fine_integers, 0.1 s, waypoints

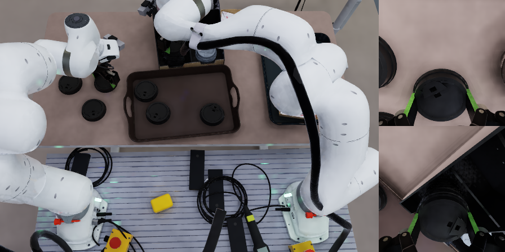R 550 66 94, 0 0 -100, 84 -55 0, 75. L 444 330 12, 0 1 -100, -51 -86 0, 75. Camera -174 29 1066, 37 -1 -93, -2 -100 1
54986,6613,9394,27620,14904,26,7523,44351,32973,1190,-30254,8280,74,7537

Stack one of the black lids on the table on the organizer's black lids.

54982,6603,8802,27623,14895,32,8758,44317,32984,1161,-30308,8269,109,6660
